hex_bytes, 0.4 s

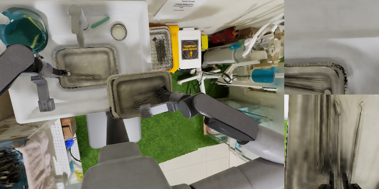R 232 646 -111, -5 100 -1, -29 0 96, 14. L -217 746 -25, 7 98 -18, -99 6 -9, 29. Camera 738, 22 96 -16, 98 -22 0

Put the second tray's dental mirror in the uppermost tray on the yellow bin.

80280481C8018047F9FFF800800800800800800944
